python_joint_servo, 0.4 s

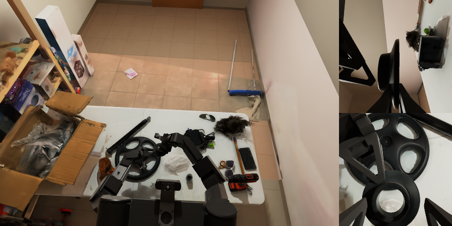R joints -39 6 42 -73 -37 40 68, 464 68 249, 12 55 -82, 98 -20 1, 69. L joints 17 -24 -32 61 -59 22 56, 444 112 198, 34 -94 0, 1 0 -100, 8. Camera -103 -7 1474, 56 2 -83, 6 -100 1
right.servo_j([-0.685, 0.111, 0.735, -1.272, -0.648, 0.692, 1.181])
right.gripper.move(0.069)
left.servo_j([0.299, -0.413, -0.556, 1.071, -1.027, 0.392, 0.974])
left.gripper.move(0.008)

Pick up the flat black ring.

right.gripper.move(0.070)
left.servo_j([0.310, -0.401, -0.557, 1.053, -1.033, 0.393, 0.973])
left.gripper.move(0.000)
